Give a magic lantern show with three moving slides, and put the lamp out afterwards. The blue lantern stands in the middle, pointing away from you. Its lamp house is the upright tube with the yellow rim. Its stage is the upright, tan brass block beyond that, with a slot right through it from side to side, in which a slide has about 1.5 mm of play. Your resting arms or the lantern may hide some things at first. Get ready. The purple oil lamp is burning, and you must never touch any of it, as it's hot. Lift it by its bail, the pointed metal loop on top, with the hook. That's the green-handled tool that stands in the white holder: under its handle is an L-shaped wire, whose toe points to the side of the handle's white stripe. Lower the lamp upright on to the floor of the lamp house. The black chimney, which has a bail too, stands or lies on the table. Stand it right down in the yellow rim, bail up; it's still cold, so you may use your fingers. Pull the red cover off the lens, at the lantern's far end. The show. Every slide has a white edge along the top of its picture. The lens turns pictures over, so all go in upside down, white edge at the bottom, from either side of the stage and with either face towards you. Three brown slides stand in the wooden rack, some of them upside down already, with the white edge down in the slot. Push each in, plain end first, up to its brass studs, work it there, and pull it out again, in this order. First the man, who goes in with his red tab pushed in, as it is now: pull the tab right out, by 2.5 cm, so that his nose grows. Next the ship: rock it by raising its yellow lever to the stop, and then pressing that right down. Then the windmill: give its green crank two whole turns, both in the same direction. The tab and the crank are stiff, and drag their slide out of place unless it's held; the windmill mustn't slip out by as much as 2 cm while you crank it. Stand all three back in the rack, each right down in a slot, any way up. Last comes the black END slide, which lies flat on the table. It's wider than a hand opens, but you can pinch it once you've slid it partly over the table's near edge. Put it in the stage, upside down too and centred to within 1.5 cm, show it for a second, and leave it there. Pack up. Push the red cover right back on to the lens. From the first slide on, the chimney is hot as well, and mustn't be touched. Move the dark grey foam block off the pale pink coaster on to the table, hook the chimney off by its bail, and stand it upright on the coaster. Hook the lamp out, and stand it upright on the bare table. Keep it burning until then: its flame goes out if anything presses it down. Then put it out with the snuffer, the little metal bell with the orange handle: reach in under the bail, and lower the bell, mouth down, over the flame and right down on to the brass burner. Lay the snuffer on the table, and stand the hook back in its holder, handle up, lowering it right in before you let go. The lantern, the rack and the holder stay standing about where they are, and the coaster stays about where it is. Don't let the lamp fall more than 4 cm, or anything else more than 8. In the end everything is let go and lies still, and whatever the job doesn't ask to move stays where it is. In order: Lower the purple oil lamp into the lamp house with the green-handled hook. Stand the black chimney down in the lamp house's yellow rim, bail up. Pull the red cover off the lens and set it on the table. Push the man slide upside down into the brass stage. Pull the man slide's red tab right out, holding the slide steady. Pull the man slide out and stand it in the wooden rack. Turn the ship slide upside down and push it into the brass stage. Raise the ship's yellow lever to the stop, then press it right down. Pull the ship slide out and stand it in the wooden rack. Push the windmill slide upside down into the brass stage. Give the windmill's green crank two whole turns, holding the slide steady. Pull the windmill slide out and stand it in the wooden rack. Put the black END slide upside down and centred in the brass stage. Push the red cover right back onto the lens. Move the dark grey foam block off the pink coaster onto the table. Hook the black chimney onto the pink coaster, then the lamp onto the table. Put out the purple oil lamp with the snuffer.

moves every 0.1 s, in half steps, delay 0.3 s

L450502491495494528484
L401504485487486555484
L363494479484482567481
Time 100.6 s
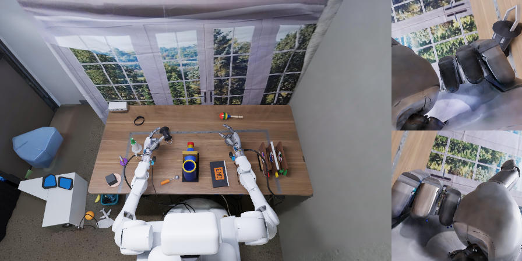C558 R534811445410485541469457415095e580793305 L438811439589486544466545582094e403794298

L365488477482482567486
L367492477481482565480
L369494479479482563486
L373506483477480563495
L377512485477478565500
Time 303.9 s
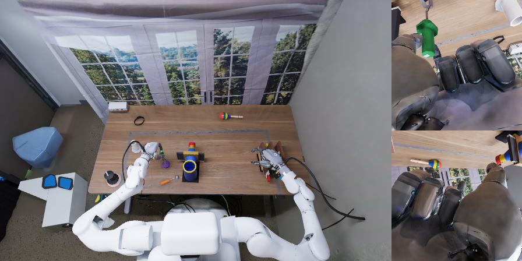C558 R579805395434571523486519403051e613761268 L440811406522597512464496593014e373766291

hold
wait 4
L484500495
L466500490
L456488490
L458476490
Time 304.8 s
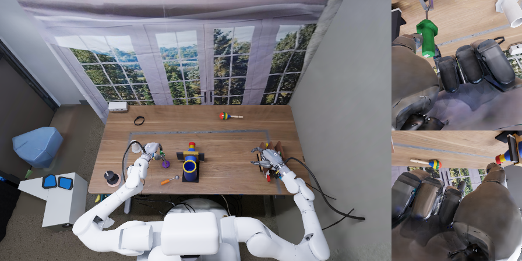C558 R579805395434571523486519403051e613761268 L440812406522597512464497593014e372766291

L460452504e493486482
L457434516e497492490
L427448548
L400472575
L383486586
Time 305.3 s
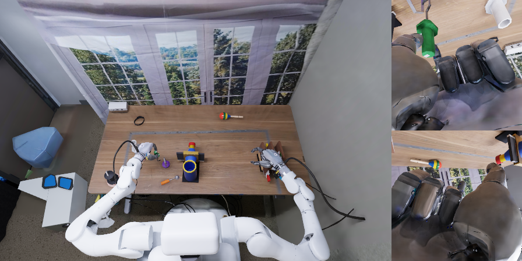C558 R579805395434571523486519403051e613761268 L432808404522597511465497593014e369761285

L383484586e506504542
L385484584e511508551
L389484586
L389482588
L391484586
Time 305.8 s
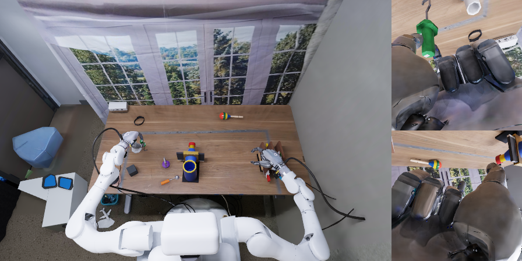C558 R579805395434571523486519403051e613761268 L408801421521597511465497594014e370759292

L431508556
L473530527
L500528506
L502512500
L500496502
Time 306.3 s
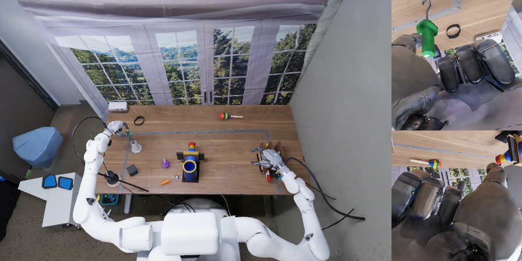C558 R579805395434571523486519403051e613761268 L385802438521597512464496593014e373759306

L500496502
L500496502
hold
hold
hold
hold
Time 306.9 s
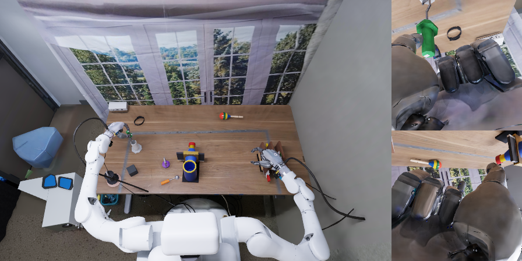C558 R579805395434571523486519403051e613761268 L385805439521597512464497593014e374760307

L500506500500498500490
L500512500
L502516498
L502518498
L502520498
L502522498
L502522496
